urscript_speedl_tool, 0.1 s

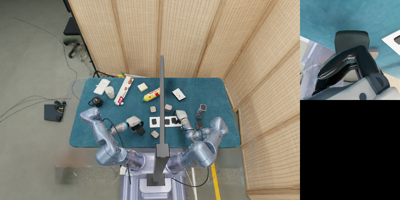R 199 1227 565, -65 76 -5, -7 0 100, 69, tips -26 88 120, -39 145 132, -35 80 77, -48 80 63, -63 77 56. L -99 1186 462, 41 81 -42, 71 0 70, 46, tips 14 95 112, 33 135 133, 34 76 83, 44 79 65, 61 78 58. Camera 1266, -1 85 53, 100 1 0

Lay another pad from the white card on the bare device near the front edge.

speedl(in_tool([-0.053, 0.001, 0.062, 0.00, 0.00, 0.00]), a=5) # right
rq_move(91) # right
set_thumb([0.000, 0.000, 0.000]) # right
set_index([0.000, 0.000, 0.000]) # right
set_middle([0.000, 0.000, 0.000]) # right
set_ring([0.000, 0.000, 0.000]) # right
set_little([0.000, 0.000, 0.000]) # right
speedl(in_tool([0.000, 0.000, 0.000, 0.00, 0.00, 0.00]), a=5) # left
rq_move(182) # left
set_thumb([0.000, 0.000, 0.000]) # left
set_index([0.000, 0.000, 0.000]) # left
set_middle([0.000, 0.000, 0.000]) # left
set_ring([0.000, 0.000, 0.000]) # left
set_little([0.000, 0.000, 0.000]) # left
